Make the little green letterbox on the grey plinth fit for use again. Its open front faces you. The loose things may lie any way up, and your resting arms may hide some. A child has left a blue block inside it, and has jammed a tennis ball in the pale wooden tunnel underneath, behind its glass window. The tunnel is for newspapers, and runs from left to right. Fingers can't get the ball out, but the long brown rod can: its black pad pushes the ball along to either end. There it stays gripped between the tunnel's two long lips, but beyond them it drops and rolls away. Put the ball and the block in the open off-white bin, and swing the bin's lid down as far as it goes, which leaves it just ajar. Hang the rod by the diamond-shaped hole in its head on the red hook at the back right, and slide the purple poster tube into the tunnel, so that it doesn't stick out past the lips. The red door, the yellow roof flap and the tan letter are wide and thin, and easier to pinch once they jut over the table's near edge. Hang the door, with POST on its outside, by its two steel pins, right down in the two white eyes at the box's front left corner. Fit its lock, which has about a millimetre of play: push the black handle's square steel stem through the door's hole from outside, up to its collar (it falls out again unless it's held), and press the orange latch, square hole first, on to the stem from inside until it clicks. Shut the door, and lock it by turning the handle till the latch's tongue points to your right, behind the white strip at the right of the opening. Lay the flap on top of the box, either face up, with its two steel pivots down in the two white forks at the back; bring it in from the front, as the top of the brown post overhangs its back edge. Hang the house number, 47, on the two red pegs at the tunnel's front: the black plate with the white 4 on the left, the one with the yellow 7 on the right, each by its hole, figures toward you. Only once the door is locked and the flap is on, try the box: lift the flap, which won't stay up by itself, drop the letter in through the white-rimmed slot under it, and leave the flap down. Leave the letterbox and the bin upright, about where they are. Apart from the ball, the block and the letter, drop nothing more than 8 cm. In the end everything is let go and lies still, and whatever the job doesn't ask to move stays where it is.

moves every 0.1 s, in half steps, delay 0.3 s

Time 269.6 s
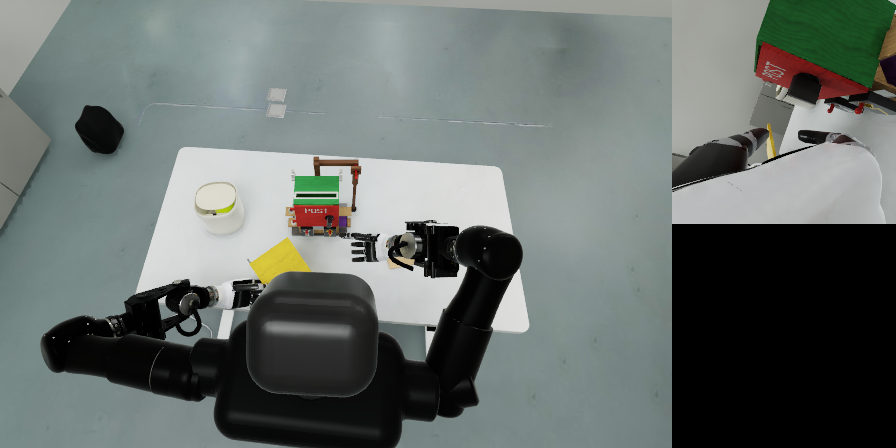C562 R499747373409506541520593532024e563656319 L453761343597491524497590544004e365698290

R504498498507488490500 L516492521512512505500
R506498500507488490500 L516492521512512505500
R506498497508484488500e501494496 L518494519513512507500
R504496498509484487500 L521492522514514505500
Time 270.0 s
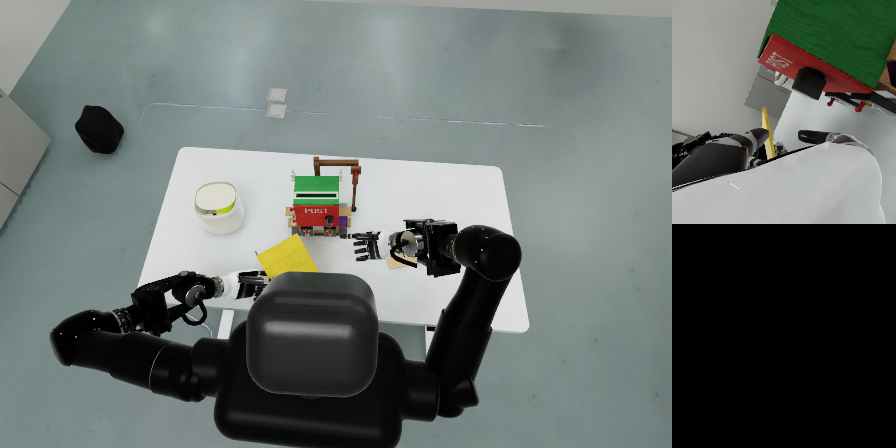C562 R500747372406511532524589539024e562654318 L457760347599493515498585552004e367700294

R504494501508490491500 L516494518510510504500
R504496498508488491500 L515494519512510505500
R506498497508484488500 L516494521513514507500
R504496498509484487500 L519492523515514508500e514496535
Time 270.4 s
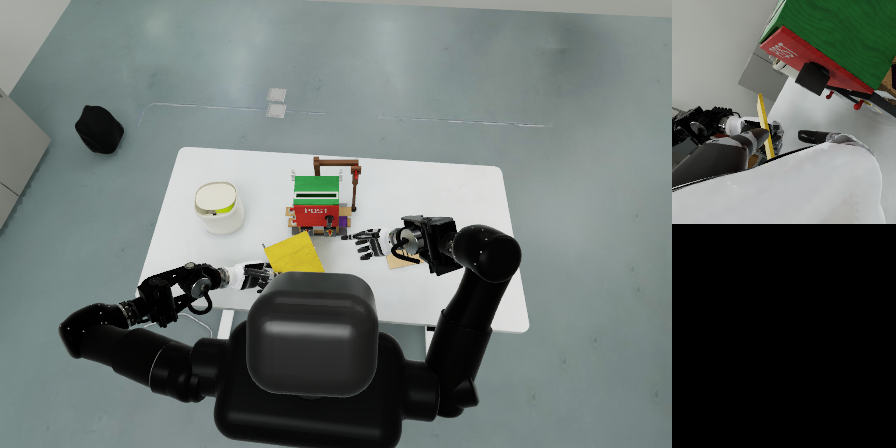C562 R501746371404517523526584547024e561652317 L460759351600497505499580559004e368703298

R503498500508490491500 L515494516509510505500e510490528
R504498498508488491500 L515486525513510504500
R507498495509484487500 L518492522515514508500
R506496497512484487500 L521490522515516508500
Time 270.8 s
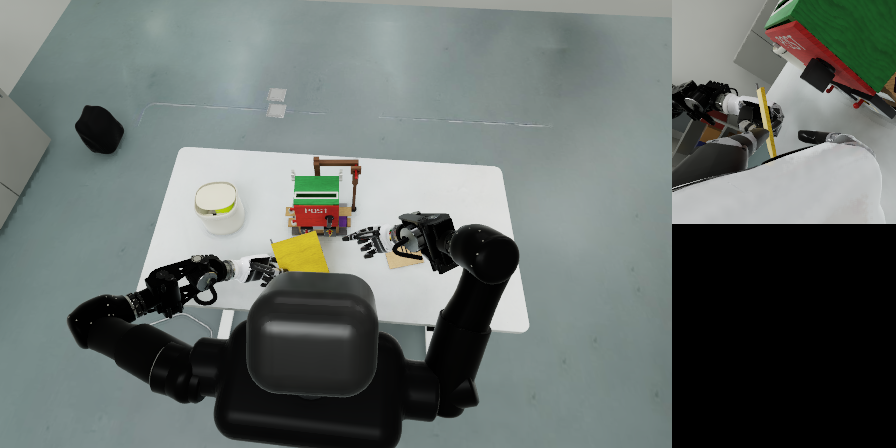C562 R502746370404523514527579554024e559650316 L464759353600502496501576565004e371703303

R503498500507490493500 L515492516510510504500
R501500499505490491500 L513494515510508504500
R506500497508486488500 L513496515510512507500e514488526
R506498497509486490500e500494494 L516494518513512507500e515484530
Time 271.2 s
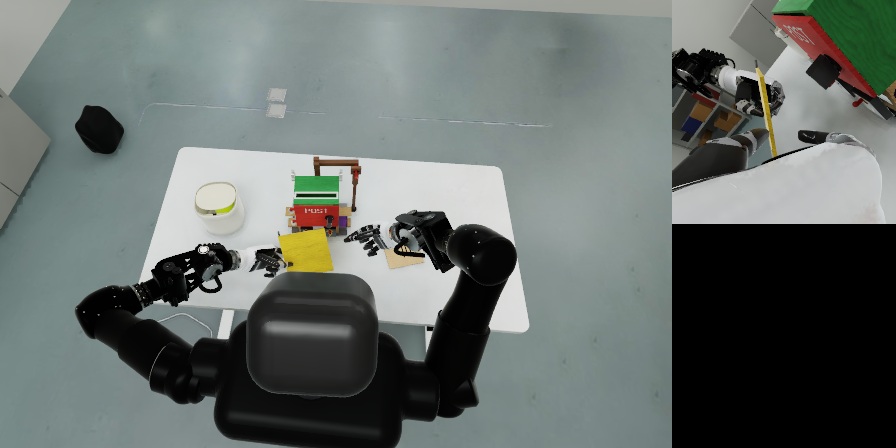C562 R503745370405530506528573562024e557649315 L467757357599507488504570572004e373703308

R503496500507490493500 L514486523513510504500
R501496499507490493500 L512490516510508504500
R501496499508488491500 L510496512509508505500
R501498499507490493500 L510496512509508505500
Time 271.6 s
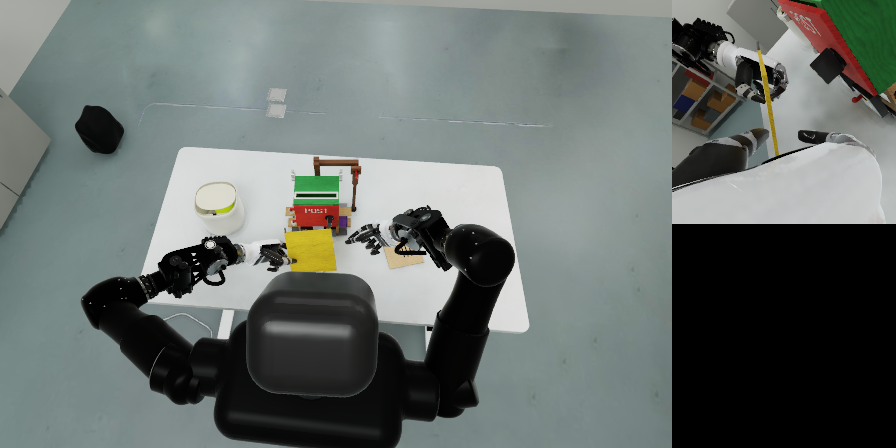C562 R504746369407537499527568568024e556648315 L470757359597512481507565576004e376702312

R503498497505492494500 L510496512507508504500
R501500499504494496500 L508498510504506504500e509484517
R503500500504494496500 L506498508504506504500e509480517
R503500500505494494500 L506488517509506502500
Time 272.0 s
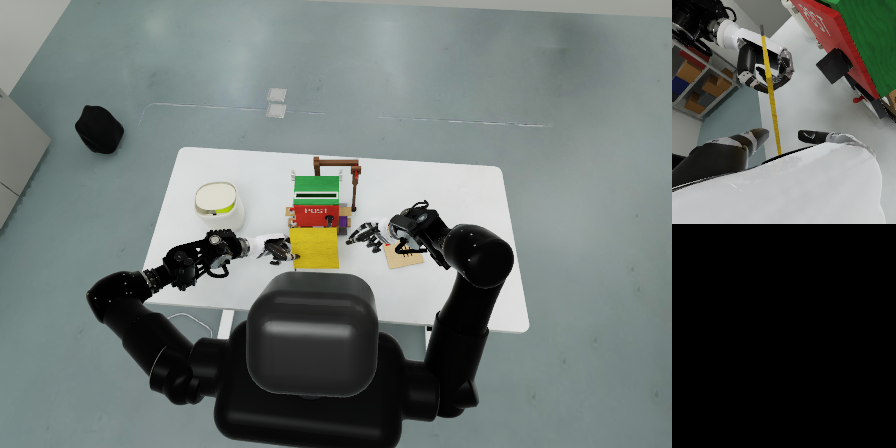C562 R504745369410542494525563573024e555646314 L472756362596517476509560580004e378701315

R501498499505494494500 L506494511507506501500
R501498499504494496500 L506498508506504503500
R501500499504494496500 L505498507504504504500
R501500499503494497500 L503498508
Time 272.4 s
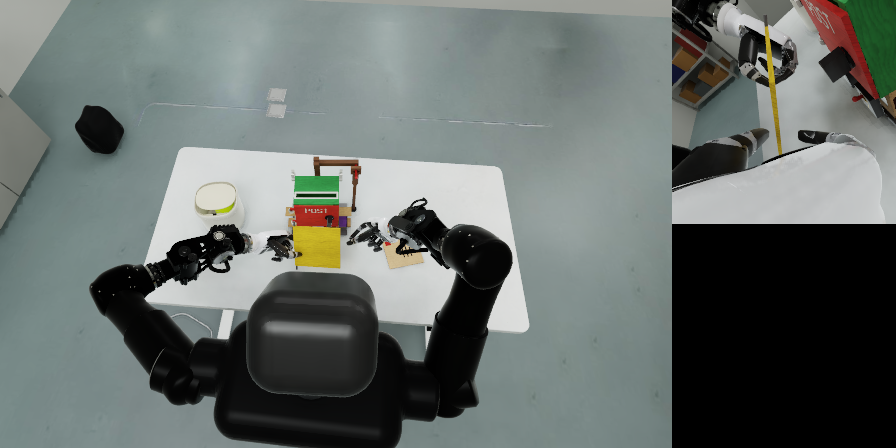C562 R505745368412546492524560576024e554646313 L473755363594520472511557581004e380699318

R501500499503496497500 L503498508503504503500e508484512
R501498501503496497500 L505500507506506503500e508482512
R501498499504494496500 L508490512509506502500
R503498500504494496500 L506494508506504503500
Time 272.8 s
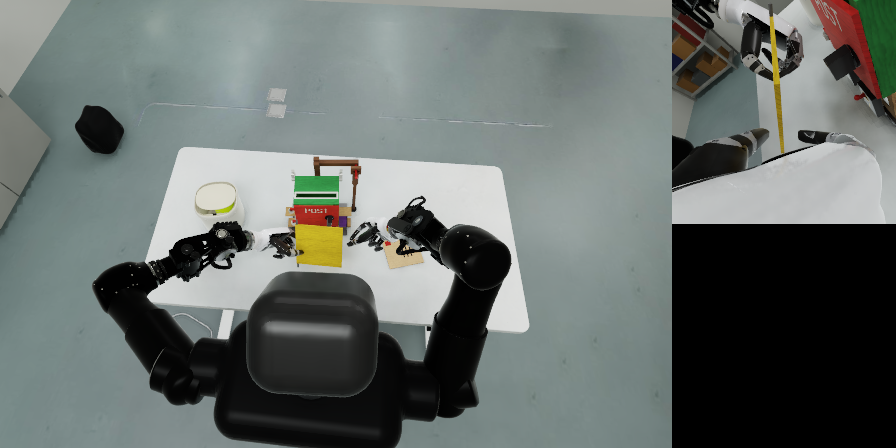C562 R505745368413549489522557579024e553645313 L474756364593523470512556582004e381699319

R501500499503496497500 L505498507503504503500
R500500500503496497500 L502500507503504503500
R501500499504494496500 L503498508504504504500
R503498500504494496500 L505498507506504503500
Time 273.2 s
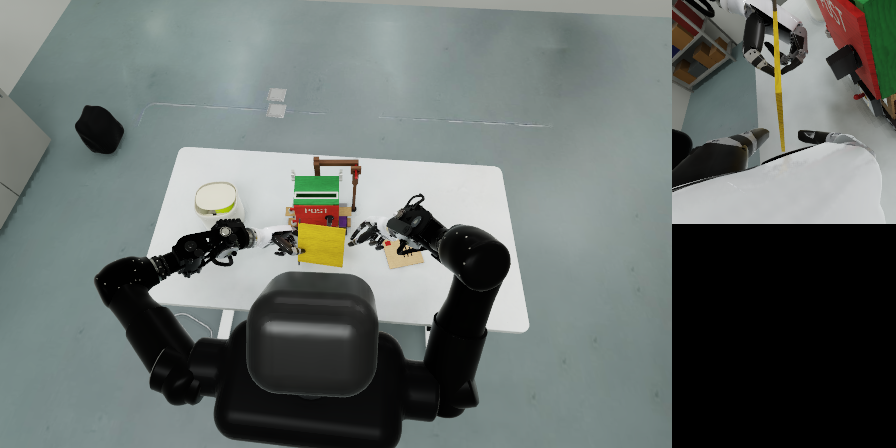C562 R506744368415551487521555581024e553645312 L475755365591526468514553584004e382696321

R500500500 L502498504
L499500501e503490506
Le503490506
L499494507
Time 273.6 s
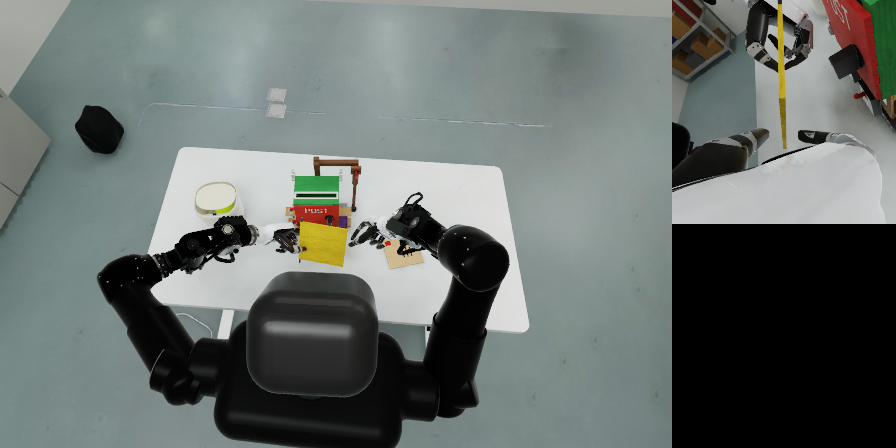C562 R506744368417554486520553583024e552644312 L476754366590528466516551585004e384696322

L497498506
L496504502
hold
hold
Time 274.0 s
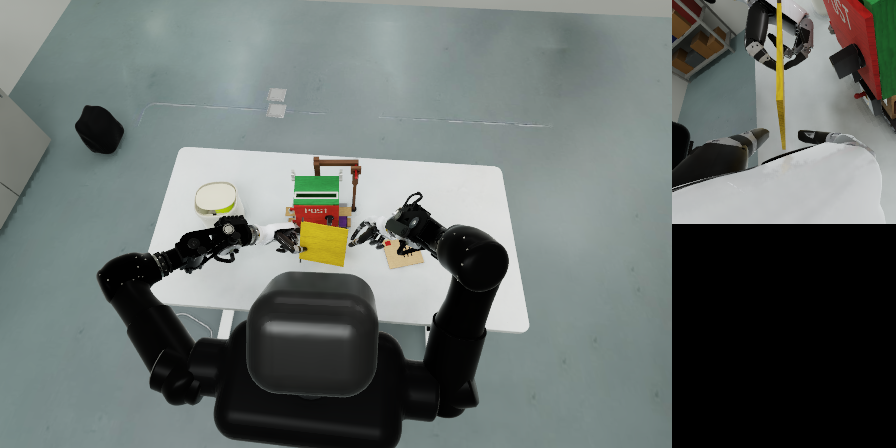C562 R506744368417554485520553583024e552644312 L477754366590528466516550585004e384695323

hold
hold
R489510498503498500500
R477520495504496501500
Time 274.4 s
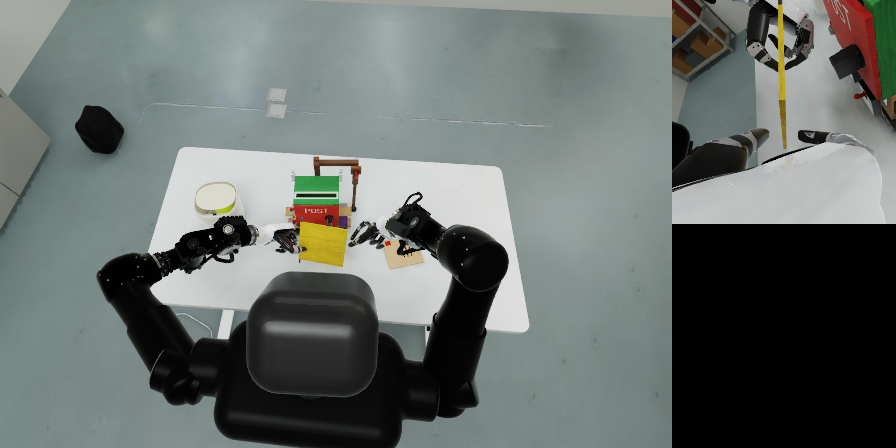C562 R506744368417554485520553583024e551644312 L476755366590528466516550585004e384695323

R481520491
R485516492
R484512494
R483512492
R484512494
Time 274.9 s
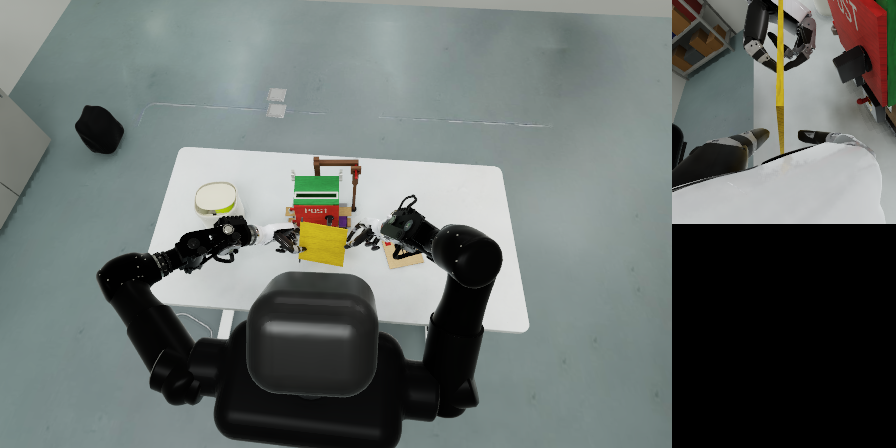C562 R502747367417554486518551584024e550646314 L476755366590528466516550585004e384695323

R491508495e509506505
R491506495e513506507
R491506498
R490508496
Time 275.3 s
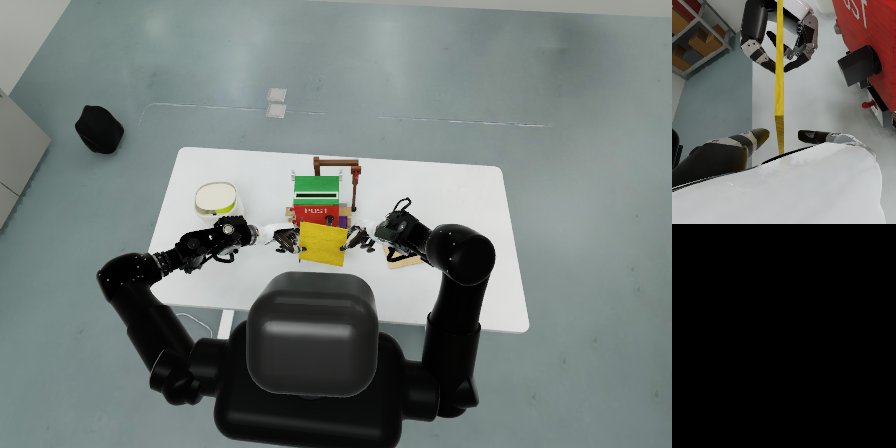C562 R499749367417554485518551584024e548647315 L476755366590528466516550585004e384695323

R493508496
R496506496500500500476
R499502499500500500476
hold
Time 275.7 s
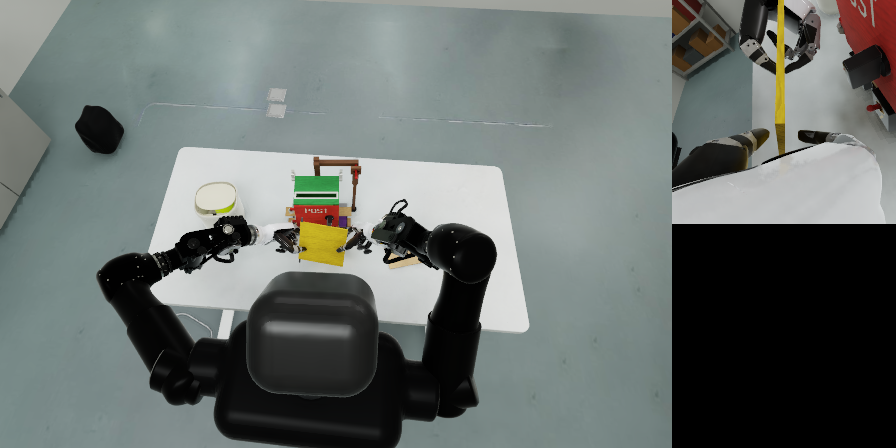C562 R497750366417554485518551584024e549648316 L476755366590528466516550585004e384695323

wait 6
L500500500500500500520
L500500500500500500520
L500500500500500500510
hold
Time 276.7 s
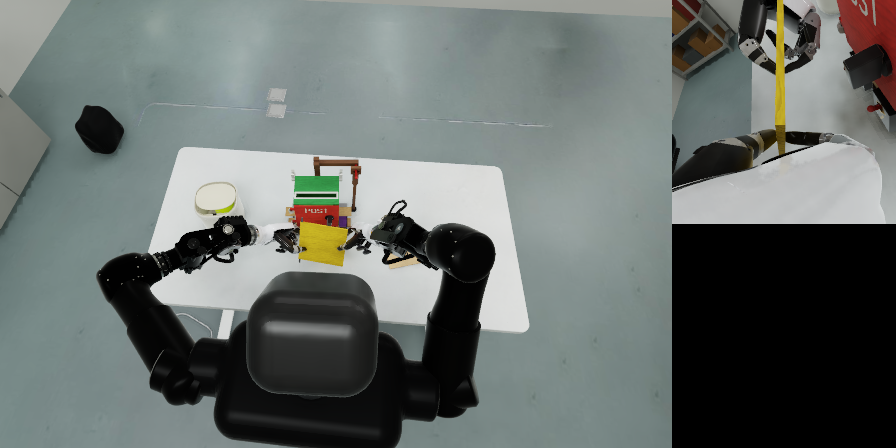C562 R497751366417554485518551584004e549648316 L476755366590528466516550585005e384695323

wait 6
L490496505
L479492508
L474490511
L474492511
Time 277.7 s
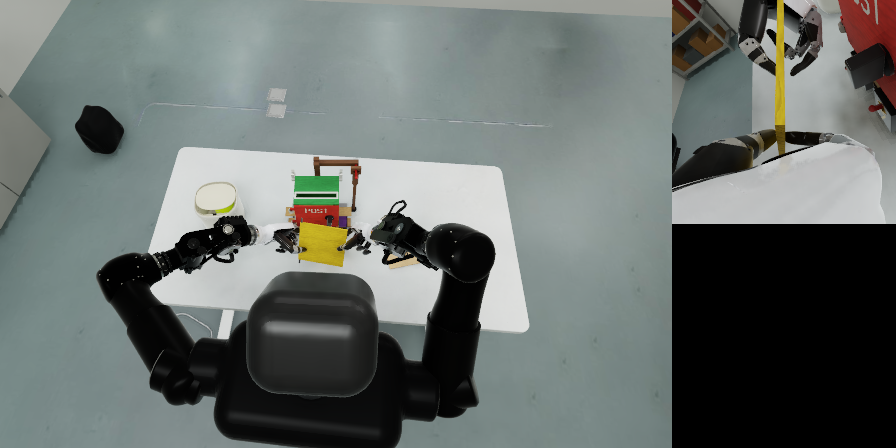C562 R497751366417554485518551584004e549648316 L476754366590528466516551585015e384695323

L475490512
L475488512
Re514504502 L475486512501500499500
Re517504502 L475486512503500497500
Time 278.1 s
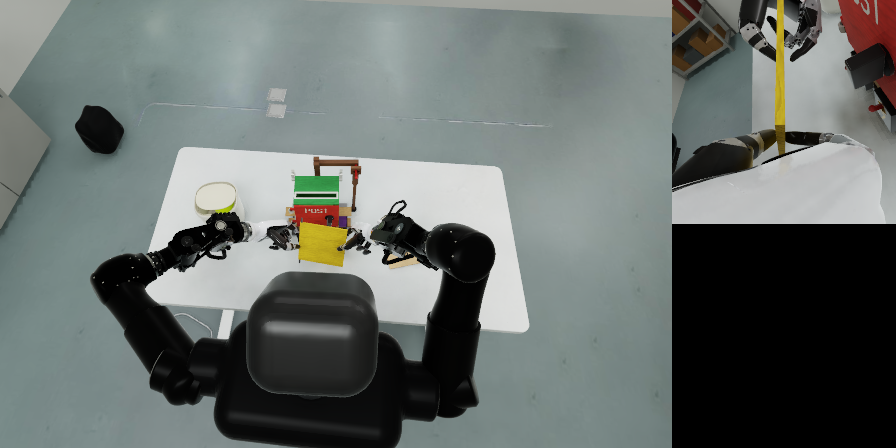C562 R497751366417554485518551584004e549648316 L471753368590528466516551585015e382693321

L478490509
R499498499500502503500 L479488511503498497500
R497494500499504504500 L481484512504498496500
R496492502497504506500 L478484512504498496500
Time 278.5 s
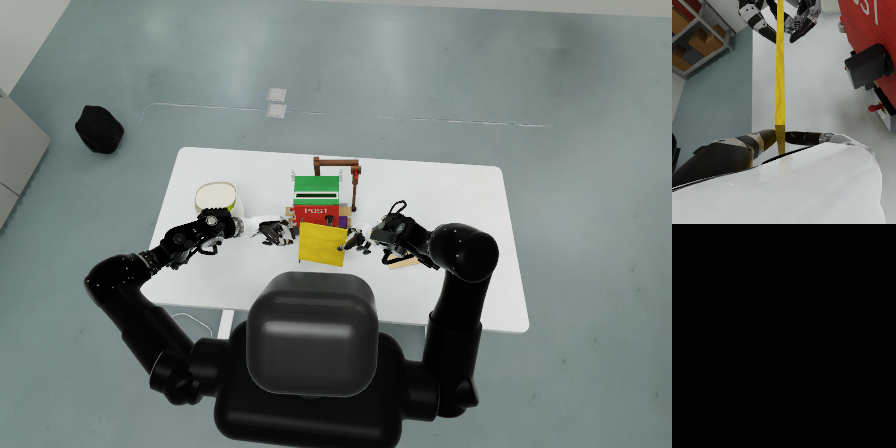C562 R497751366417554485518551584004e550649317 L466750371590527466517549585015e380692320

R496492502499504507500 L478484512504498496500
R497492503499504507500 L478484512504498496500
R496492502499504507500 L481484512504498496500
R494492500499504507500 L482486511
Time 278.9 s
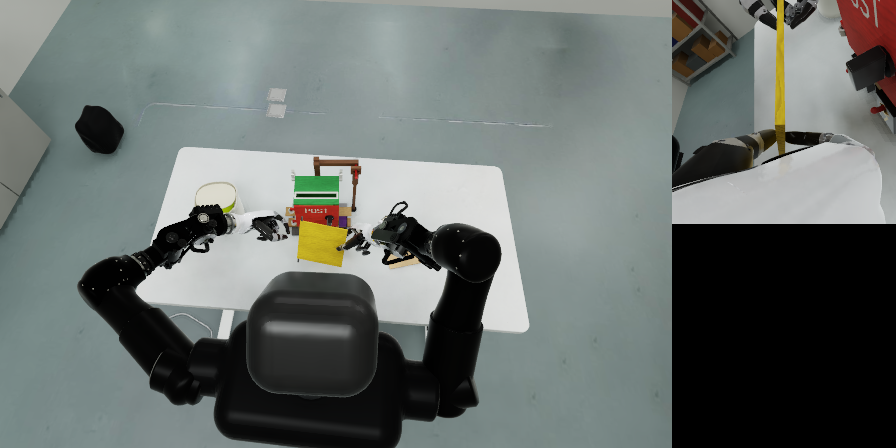C562 R496750366415551486518552583004e551649316 L463747373591525468517546587015e378690318

R494492500498506509500 L485484511504498498500
R494490500498506509500 L489478515506498497500
R493488502498506509500 L492476515507498498500
R493488502498506511500 L492476515507500498500
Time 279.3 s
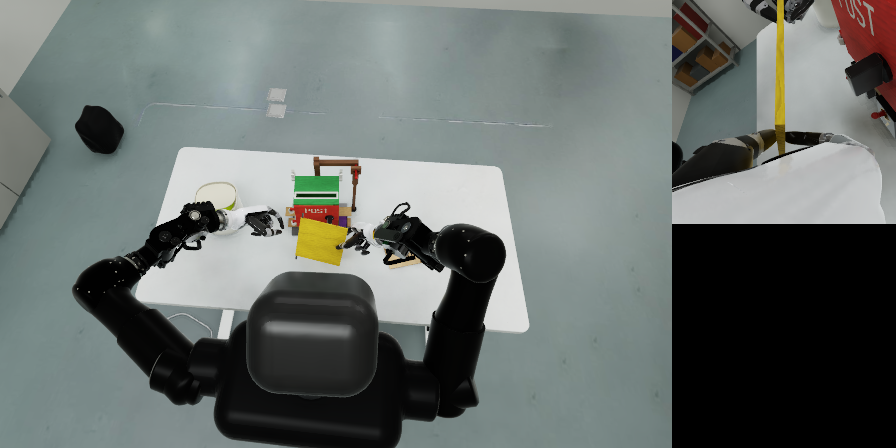C562 R496749366412547489518554582004e553649316 L459743376592524470517544588015e377689316

R494488500498506511500 L492476515507500498500
R494488500496506510500 L492476515506498500500
R496490502498504509500 L493480510
R496490502498506509500 L496480510504498498500
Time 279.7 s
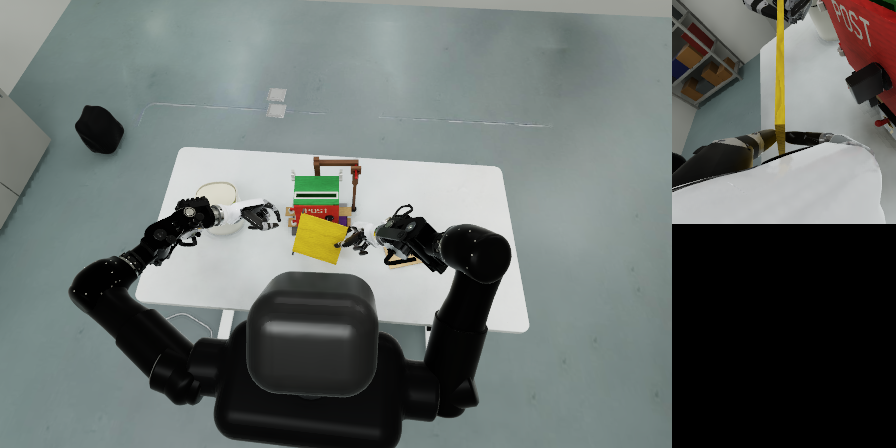C562 R495746367409541492518557580004e556649316 L457739379593523472517539590015e376688315

R494488503496508510500 L496478513507498498500
R493488502495508512500 L498474514508498500500
R494488500496508513500 L499474516508496500500
R494488500498506511500 L499476516508496500500
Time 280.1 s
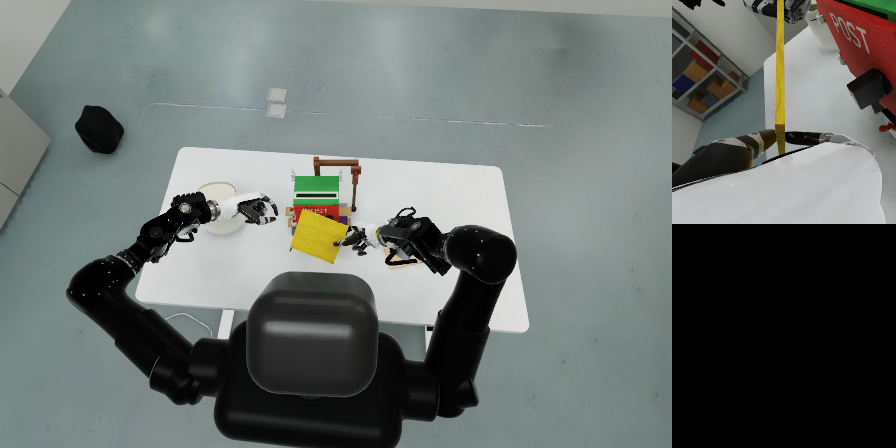C562 R494744367406535495518560578004e558650316 L456734382594524474516536592015e376687315

R496490502498506509500 L500482508
R493488502496506510500 L499482510506498500500
R493486502493508513500 L499478513507498498500
R493486502493510513500e527512500 L499474513507498498500
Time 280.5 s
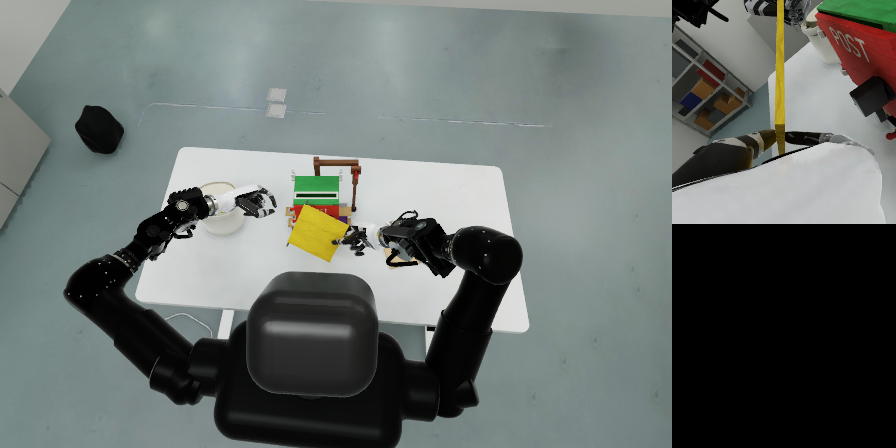C562 R493742367404527499517563576004e561650316 L456730385595524478514531594015e376686315

R493486502493510513500 L499474516508496500500
R496492502495508509500 L498482511506498500500
R494490503493508510500 L500484508506500500500
R489486506489512515500 L499480513507498498500
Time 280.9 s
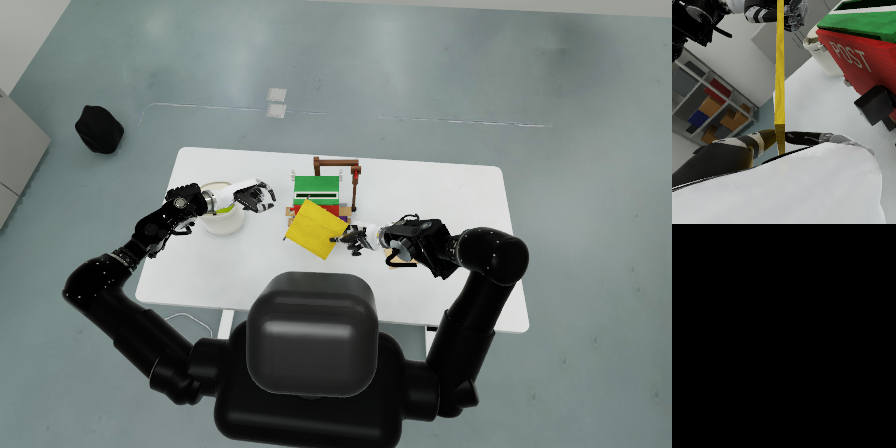C562 R491740368402519504516567572004e563652316 L456725388595524481512526596015e376685315

R488486508488514516500 L499474516507496498500
R493492505493508510500 L499484510
R491490510491512513500 L499484510506498500500
R482482516484520521500 L498480514507498498500
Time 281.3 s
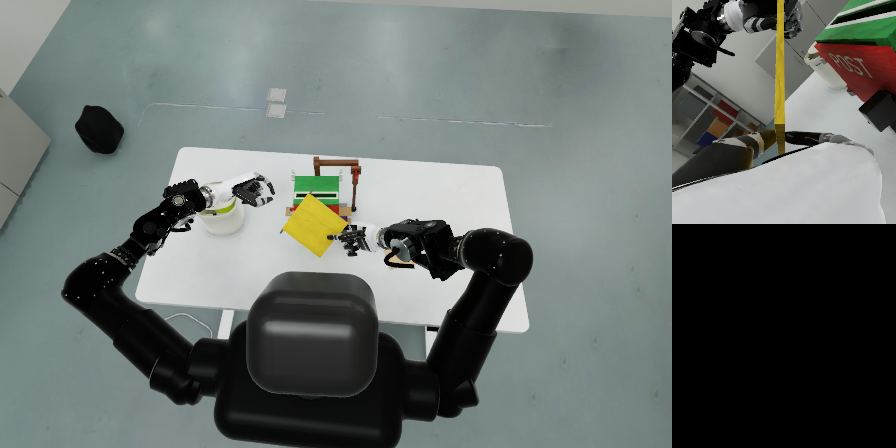C562 R489737368401511511515573566004e566653316 L455721390596524484511522597015e376684315

R481482518481520521500 L499484510
R482484516482518519500 L500496503
R491490510489512512500
R491492510486514512500
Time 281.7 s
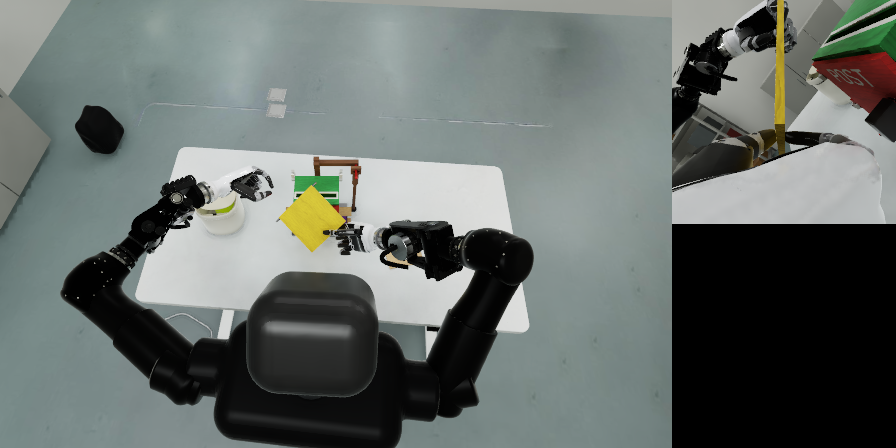C562 R487735371402501521513581557004e567655317 L455718393596524486509518598015e376684315

R488488516480520519500
R488488516478520518500
R492492517475522515500
R494490516475522515500e513516504
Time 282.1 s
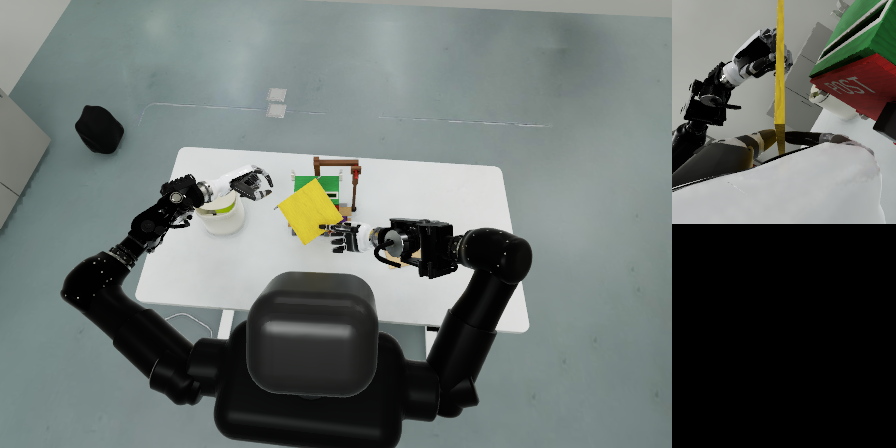C562 R484733374406493534509588546004e568657318 L455717393596524486509518598015e376684315

R493490513475520512500e511514502
R495486514476520511500
R496484513479518511500
R498486509485512508500
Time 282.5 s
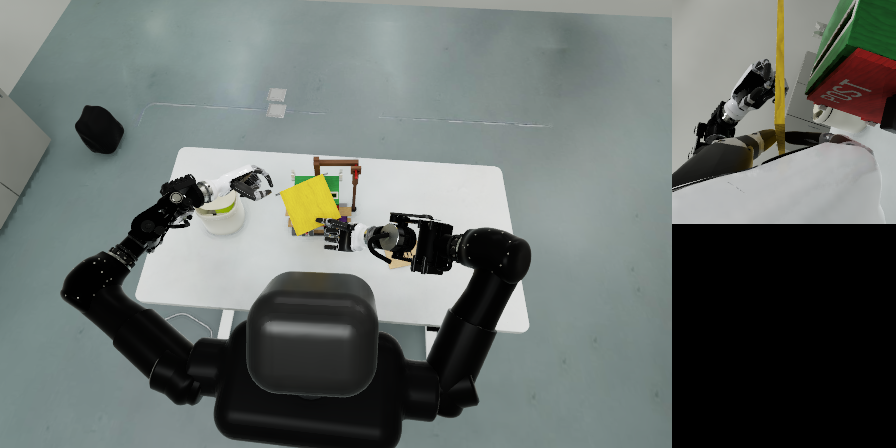C562 R482731377414490551505596528004e569660319 L455717393596524486509518598015e376684315

R498486509486510506500
R496484510486512506500
R496484507486510506500
R496488504489506506500
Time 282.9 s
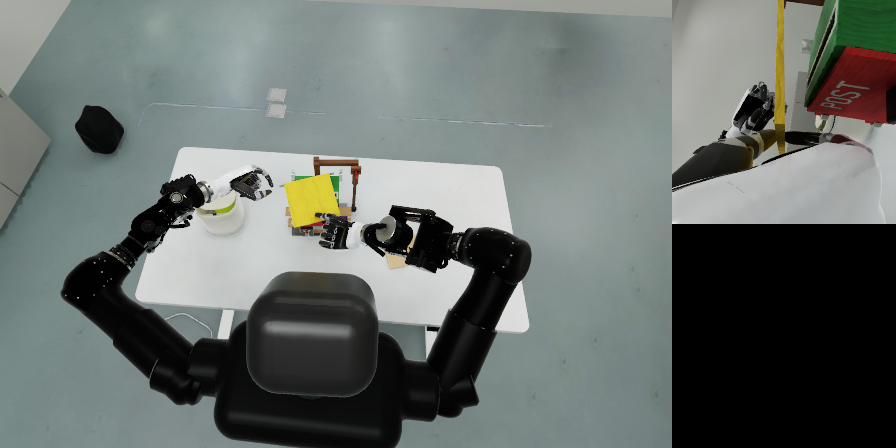C562 R482729379422493562501599513004e569660319 L455717393596524486509518598015e376684315

R496490504490506505500
R496490504489506503500
R494490503490506505500
R496490504490506505500
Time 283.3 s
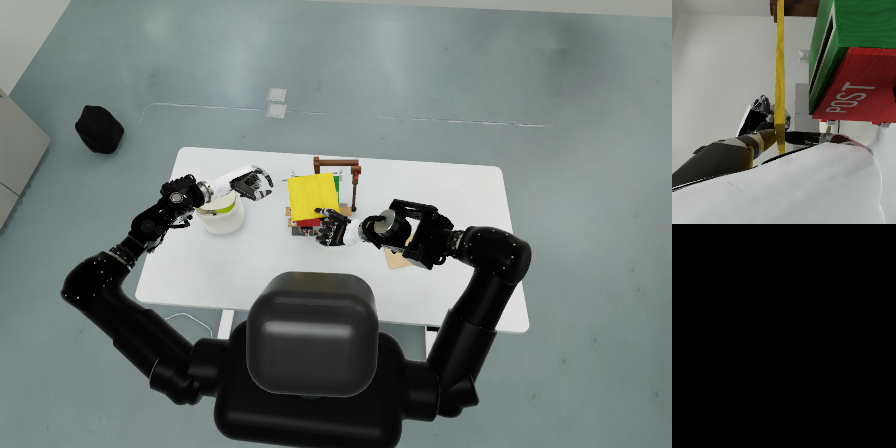C562 R481727381427496568498600503004e569659319 L455717393596524486509518598015e376684315

R497492503493504502500
R497490503494504503500
R496490502492506506500
R496490504490506505500
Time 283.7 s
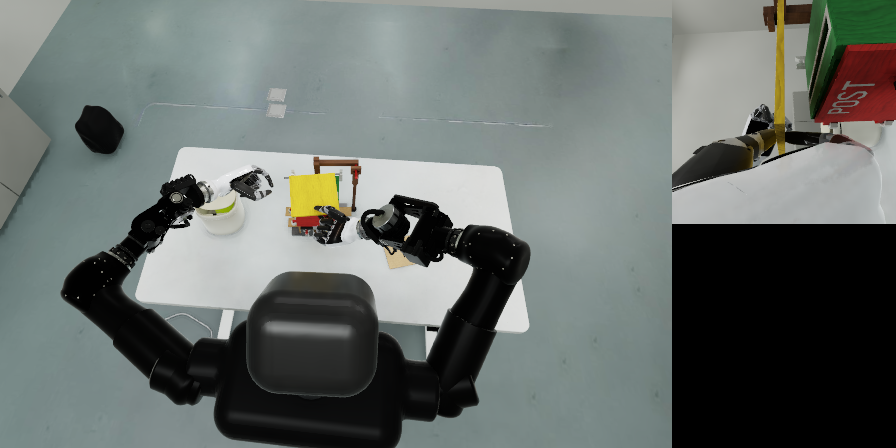C562 R481726382431500572496600496004e568659319 L455717393596524486509518598015e376684315

R499490504492504503500
R497490503490504505500
R497490503489506506500
R496490502493504505500
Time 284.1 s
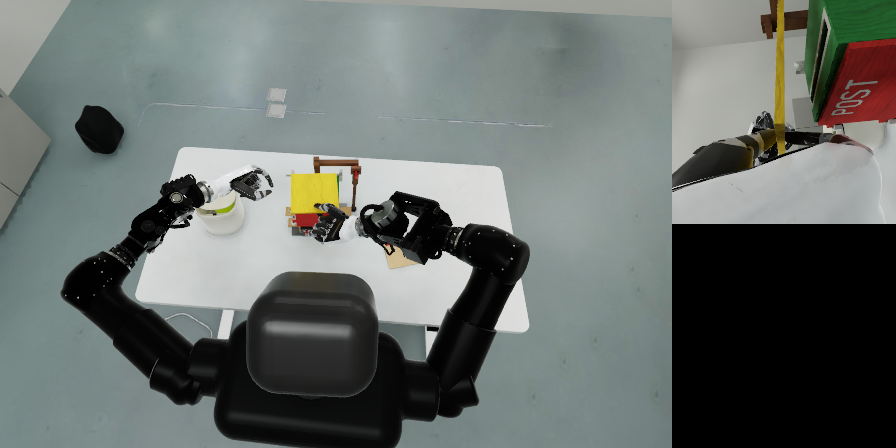C562 R481725383434502575493599490004e568659319 L455717393596524486509518598015e376684315

R494492500494502503500
R496492502492504503500
R496492499494502503500
R497494497
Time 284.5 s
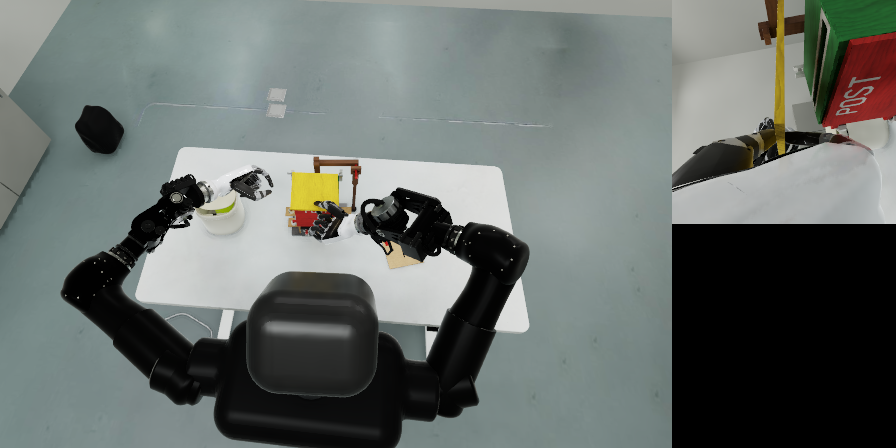C562 R481724384437505578489598485004e568659319 L455717393596524486509518598015e376684315

R497496497
R497496497
R497496497
hold
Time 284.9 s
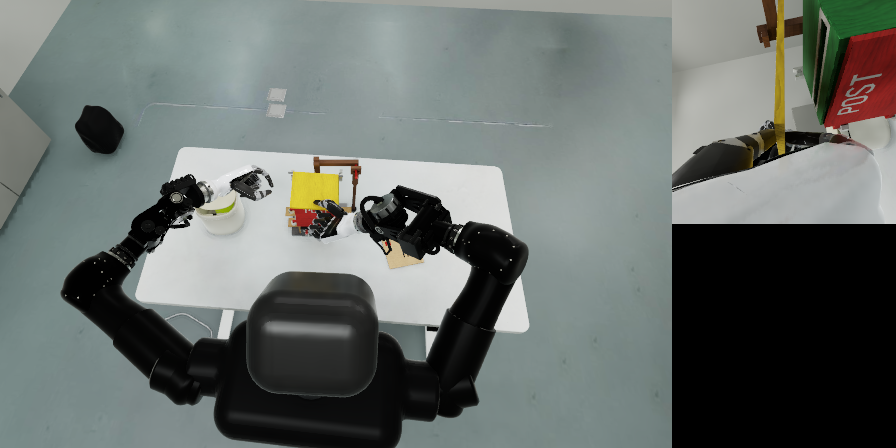C562 R481723384439507579488598482004e567659319 L455717393596524486509518598015e376684315

hold
hold
hold
R500502506
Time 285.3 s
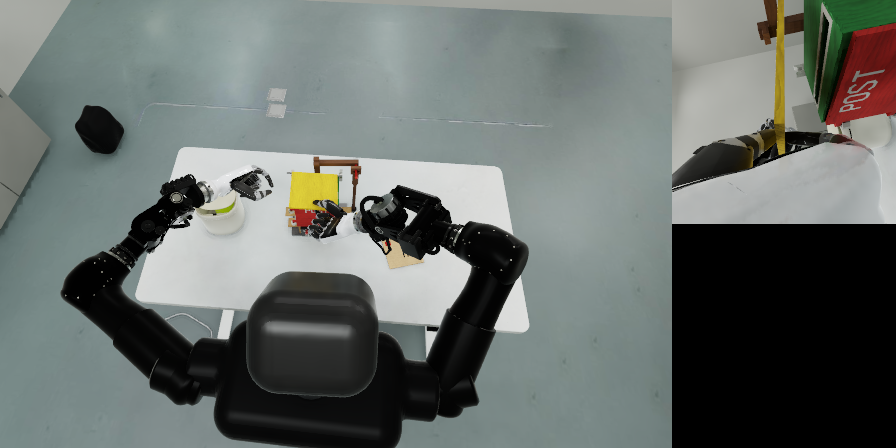C562 R480723383438507578488598482004e567659319 L455717393596524486509518598015e376684315

R502502513
R502504513
R500506511
R500506511
R502506513500498500500
R500508511
